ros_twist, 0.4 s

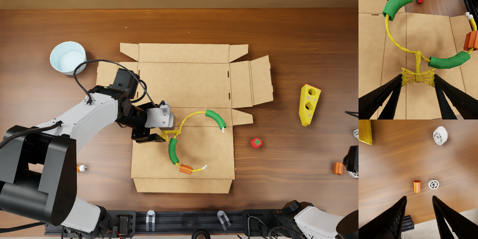R 155 -467 88, 10 -10 -99, -27 -96 7, 50. L 262 79 64, -10 -60 -79, -100 7 7, 61. Camera 65 30 788, 30 0 -95, -1 -100 0

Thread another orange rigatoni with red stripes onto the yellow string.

right_twist: {linear: {x: 0.000, y: 0.002, z: 0.000}, angular: {x: 0.00, y: 0.00, z: 0.00}}
right_gripper: {position: 0.050}
left_twist: {linear: {x: 0.000, y: 0.000, z: 0.000}, angular: {x: 0.00, y: 0.00, z: 0.00}}
left_gripper: {position: 0.050}
